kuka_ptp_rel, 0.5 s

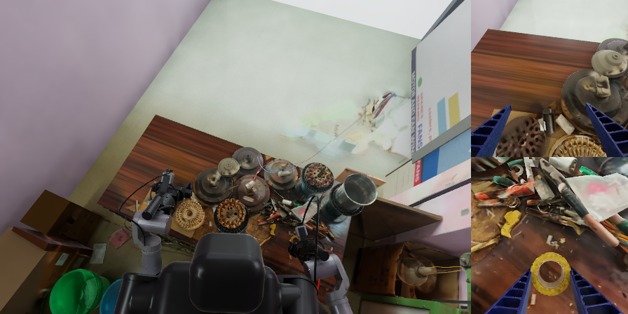R joints 34 -45 -6 -137 -41 60 -88, 222 -328 62, 48 13 -87, 26 -97 0, 51. L joints -8 9 7 -137 14 84 92, 439 220 210, 80 -11 -59, -15 -99 -1, 103. Camera 58 -32 1267, 44 0 -90, 3 -100 2

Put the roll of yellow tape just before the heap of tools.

R: PTP_REL {A1 -4.81, A2 1.86, A3 1.44, A4 4.01, A5 2.47, A6 1.38, A7 2.52}
R: GRIP(10.2)
